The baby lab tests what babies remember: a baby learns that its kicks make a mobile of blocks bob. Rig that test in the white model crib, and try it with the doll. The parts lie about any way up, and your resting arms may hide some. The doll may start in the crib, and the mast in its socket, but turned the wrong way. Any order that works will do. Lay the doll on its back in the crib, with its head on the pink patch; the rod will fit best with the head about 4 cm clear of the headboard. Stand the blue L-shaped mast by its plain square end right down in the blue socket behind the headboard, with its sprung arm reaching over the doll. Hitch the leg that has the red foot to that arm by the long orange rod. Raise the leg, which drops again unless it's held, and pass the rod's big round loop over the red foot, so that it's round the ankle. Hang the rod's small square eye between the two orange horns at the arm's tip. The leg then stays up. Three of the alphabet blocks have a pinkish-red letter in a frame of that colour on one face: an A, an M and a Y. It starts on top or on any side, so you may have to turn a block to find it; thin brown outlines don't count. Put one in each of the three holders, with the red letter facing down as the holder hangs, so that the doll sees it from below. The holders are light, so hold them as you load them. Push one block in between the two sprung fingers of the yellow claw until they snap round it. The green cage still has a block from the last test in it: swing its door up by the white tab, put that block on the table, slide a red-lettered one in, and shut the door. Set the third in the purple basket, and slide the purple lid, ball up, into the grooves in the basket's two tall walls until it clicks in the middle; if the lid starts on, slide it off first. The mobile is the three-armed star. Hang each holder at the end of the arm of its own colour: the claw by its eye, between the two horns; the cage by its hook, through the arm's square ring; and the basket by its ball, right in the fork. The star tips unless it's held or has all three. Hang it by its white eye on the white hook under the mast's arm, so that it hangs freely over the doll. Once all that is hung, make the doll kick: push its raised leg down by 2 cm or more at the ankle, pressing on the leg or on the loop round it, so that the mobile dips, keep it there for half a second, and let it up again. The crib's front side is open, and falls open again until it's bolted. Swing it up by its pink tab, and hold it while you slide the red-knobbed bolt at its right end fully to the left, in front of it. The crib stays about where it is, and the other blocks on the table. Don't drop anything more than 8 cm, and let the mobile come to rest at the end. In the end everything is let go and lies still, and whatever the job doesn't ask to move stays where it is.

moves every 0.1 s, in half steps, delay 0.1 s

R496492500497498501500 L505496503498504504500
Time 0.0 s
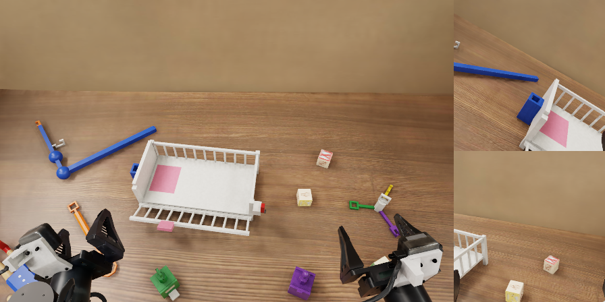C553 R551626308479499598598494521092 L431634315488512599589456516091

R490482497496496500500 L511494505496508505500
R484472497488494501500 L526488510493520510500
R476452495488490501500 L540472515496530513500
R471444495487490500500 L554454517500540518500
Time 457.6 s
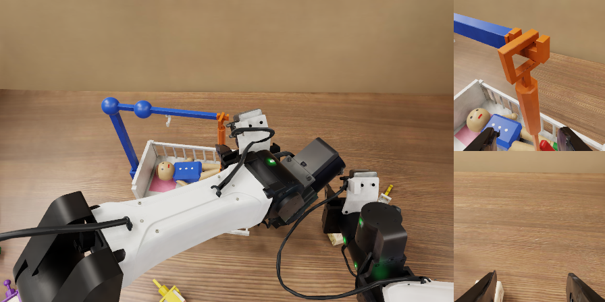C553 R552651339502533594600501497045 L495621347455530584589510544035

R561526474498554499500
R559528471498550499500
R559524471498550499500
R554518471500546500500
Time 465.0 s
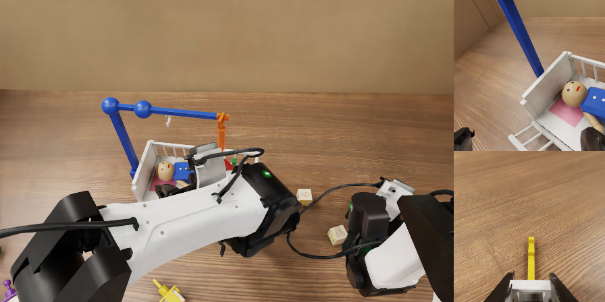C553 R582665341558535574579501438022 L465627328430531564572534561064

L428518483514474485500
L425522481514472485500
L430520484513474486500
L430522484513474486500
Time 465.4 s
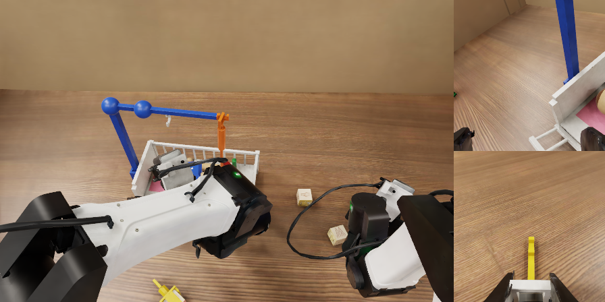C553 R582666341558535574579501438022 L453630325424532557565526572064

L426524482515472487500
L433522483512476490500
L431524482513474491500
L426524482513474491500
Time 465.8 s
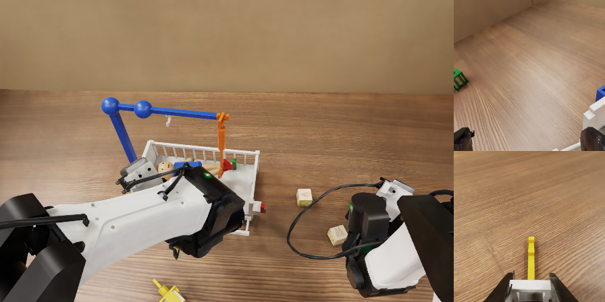C553 R582666341558535574579501438022 L443633323419533549557519580064

L433522483512476493500
L431520482512476493500
L429522481514474494500
L434518481511478496500
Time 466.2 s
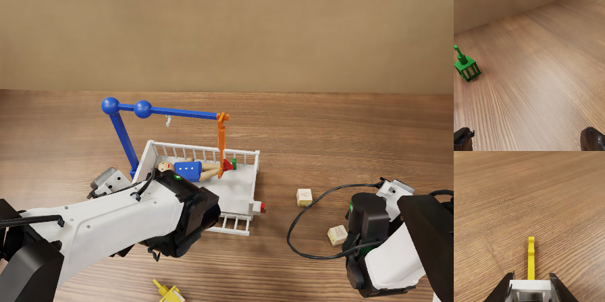C553 R582666341558535574579500438022 L431637320415534540545510588064

L433520483511478496500
L426522482512476497500
L433518483506480501500
L434518481504480502500
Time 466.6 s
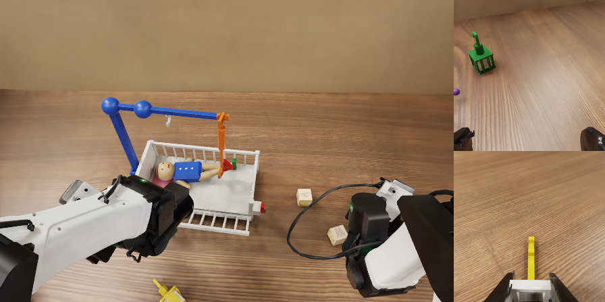C553 R582666341558535574579500438022 L419642317411536529531499595064

L429518481505480503500
L433516483502482505500
L430516479498482508500
L426518479500480509500
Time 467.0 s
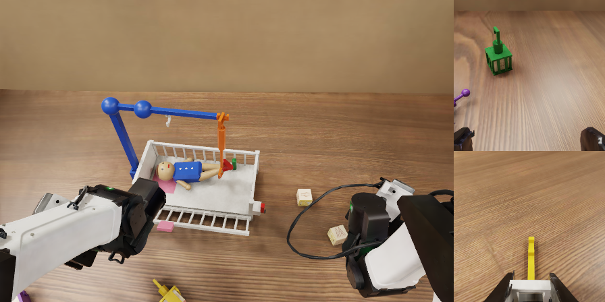C553 R582666341558535574579500438022 L408646314409536520518489598064

L434514479497482510500
L433516478494482508500
L426518479497480507500
L434516477494482508500
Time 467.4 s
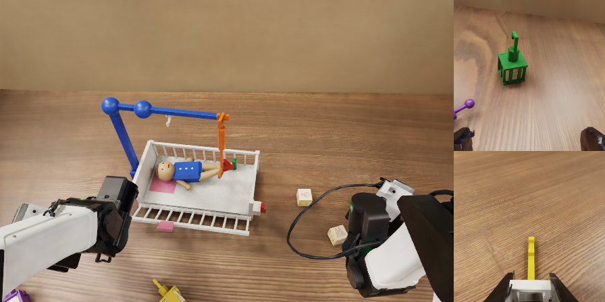C553 R582666341558535574579500438022 L397649313407535512506481598064

L433520478490482506500
L429524486493480505500
L443522485488484503500
L450536502477486502500
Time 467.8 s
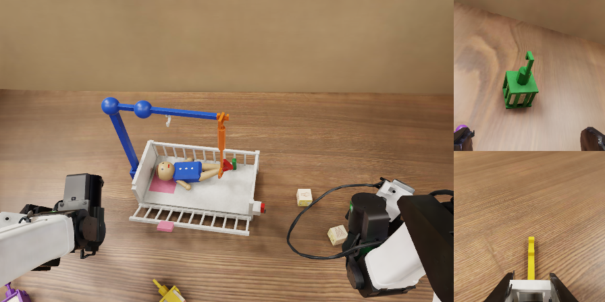C553 R582666341558535574579500438022 L386650311406533503495476597064

L454542522479484501500
L458536531485486499500
L466528534490484502500
L471528528489482504500
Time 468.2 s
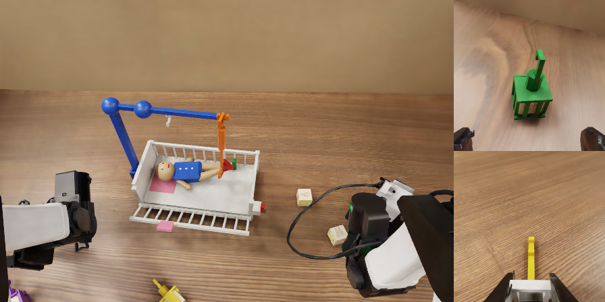C553 R582666341558535574579500438022 L380657314406534493488485598064

L477528520491484505500
L480524515496484509500
L480518513496484509500
L481518511496484509500
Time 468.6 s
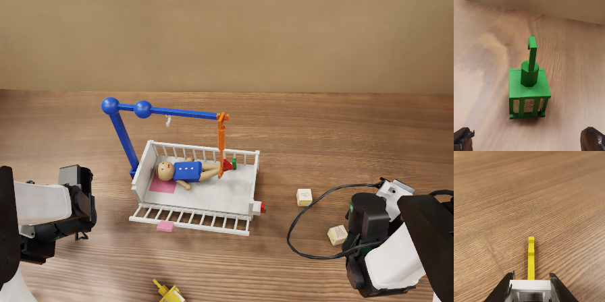C553 R582666341558535574579500438022 L378662316407533484481494598064

L481516511497486510500
L483514512499488511500
L484514510497490512500
L484514506495488511500
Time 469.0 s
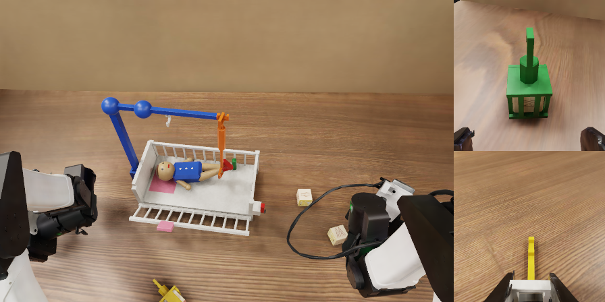C553 R582666341558535574579500438022 L377664317408531478476498597064

L484514501492488512500
L485510504499490511500
L488506506504494511500
L490502506503496508500
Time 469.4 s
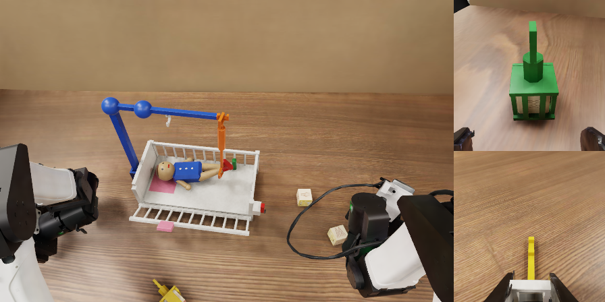C553 R582666341558535574579500438022 L376666316408529473472501596064

L491502505501498507500
L491504505499498506500
L491504505497498505500
L493504505
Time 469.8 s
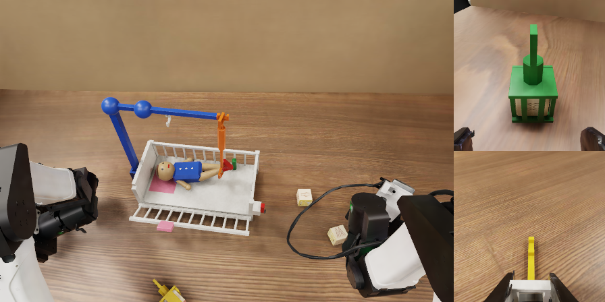C553 R582666341558535574579500438022 L375666316408527472471500596064

L496502503
hold
hold
hold
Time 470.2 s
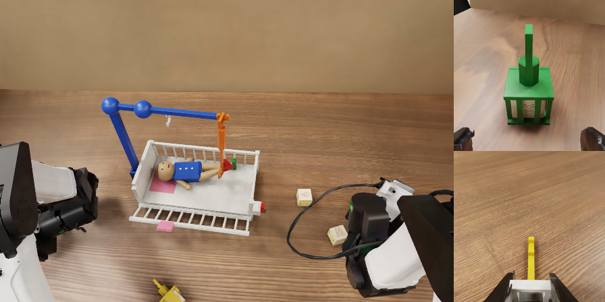C553 R582666341558535574579500438022 L375666317408526472471500596064

hold
L492506485
L483512472496500498500
L471516464490500497500
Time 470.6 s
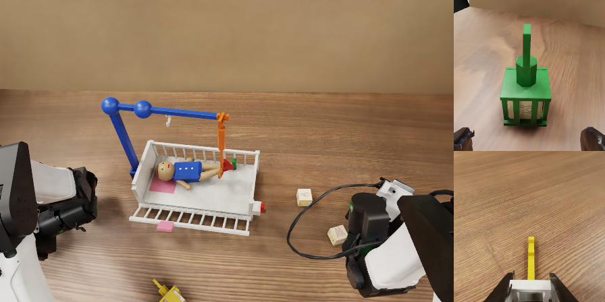C553 R582666341558535574579500438022 L373668316408526472470495595064

L467510468485502495500
L478496481483504494500
L481492484481506493500
L480492490488506497500
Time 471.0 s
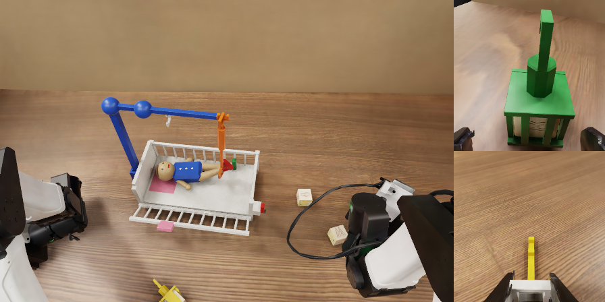C553 R582666341558535574579500438022 L368671314408526471469497595064

L483490489488506497500
L486492487487506496500
L489492490489506495500
L489492490489504495500
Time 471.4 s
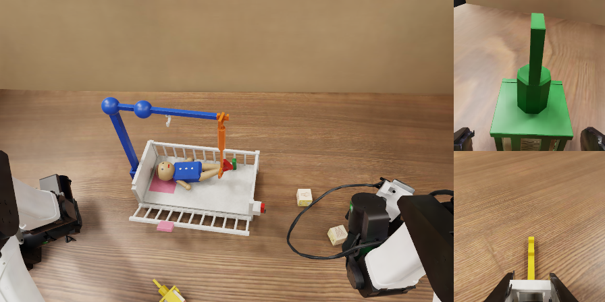C553 R582666341558535574579500438022 L364671313407525471470497595064

L489492490492504494500
L489492495495506496500
L489494495497506496500
L494496495495506493500
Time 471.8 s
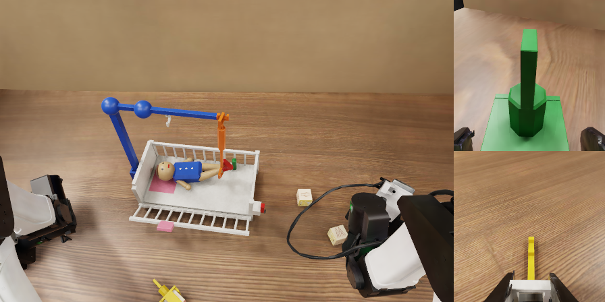C553 R582666341558535574579500438022 L360670313407523471470497595064

L498498495493506492500
L504498497495506493500
L505498498498506495500
L506498496499504493500
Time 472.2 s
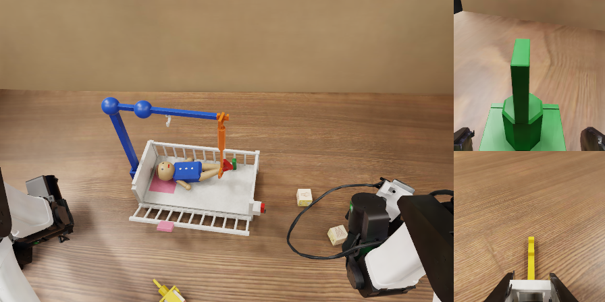C553 R582666341558535574579500438022 L360670313407523471470499595064

L506498496501504494500
L503494499502504496500
L502494501
hold
